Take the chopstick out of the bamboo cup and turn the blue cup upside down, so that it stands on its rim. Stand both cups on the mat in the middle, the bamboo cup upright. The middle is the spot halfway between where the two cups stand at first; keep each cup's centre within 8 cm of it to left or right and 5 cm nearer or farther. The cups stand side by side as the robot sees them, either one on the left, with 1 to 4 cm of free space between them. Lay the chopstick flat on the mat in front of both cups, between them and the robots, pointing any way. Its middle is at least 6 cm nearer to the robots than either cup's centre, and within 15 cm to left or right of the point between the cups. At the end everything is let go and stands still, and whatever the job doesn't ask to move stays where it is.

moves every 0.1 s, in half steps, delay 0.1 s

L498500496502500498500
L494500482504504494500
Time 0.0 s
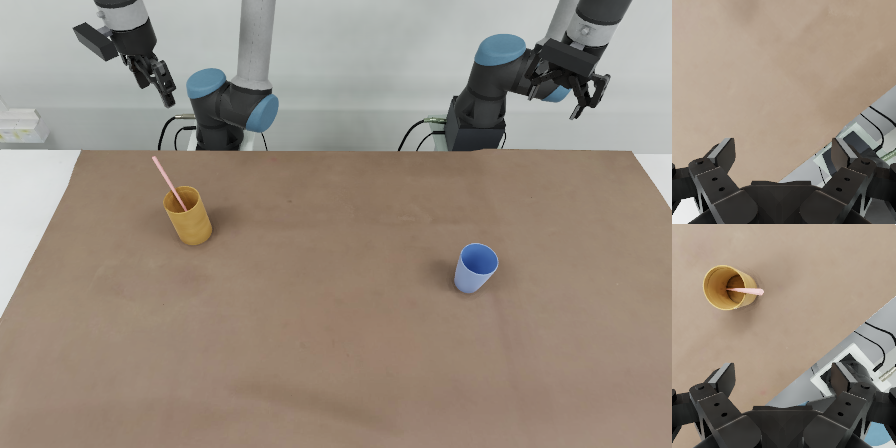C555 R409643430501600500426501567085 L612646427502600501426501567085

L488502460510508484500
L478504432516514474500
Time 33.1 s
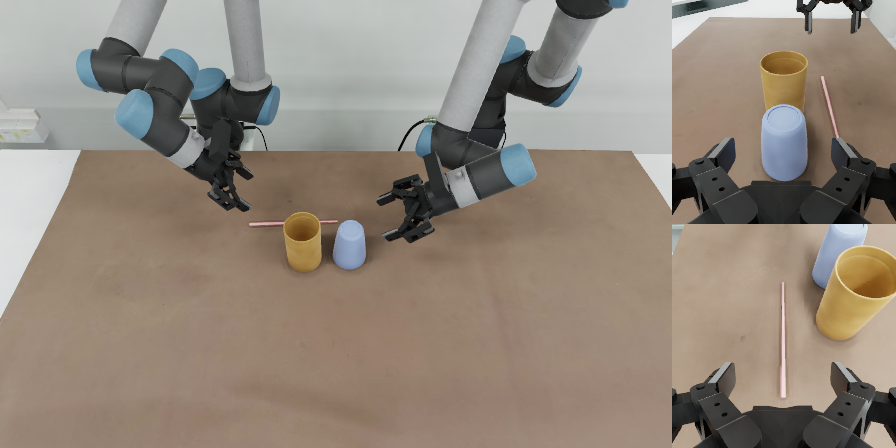C555 R454687403558582504507500400085 L524684383416553494493500600085

done
